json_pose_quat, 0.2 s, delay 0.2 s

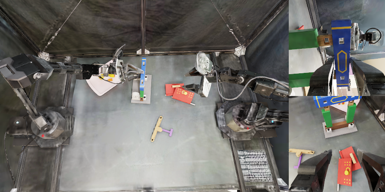R 147 -178 202, 25 73 -64, 94 -33 0, 49. L 199 17 180, -12 -99 4, -1 4 100, 30. Camera -171 24 869, 35 -2 -94, -4 -100 1
{"right": {"position": [0.147, -0.178, 0.202], "rotation": [0.247, -0.739, -0.522, -0.346], "gripper": 0.049}, "left": {"position": [0.199, 0.017, 0.180], "rotation": [0.719, 0.693, -0.046, -0.035], "gripper": 0.030}}

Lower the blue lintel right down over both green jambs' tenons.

{"right": {"gripper": 0.050}, "left": {"position": [0.200, 0.019, 0.164], "rotation": [0.715, 0.697, -0.040, -0.038], "gripper": 0.000}}
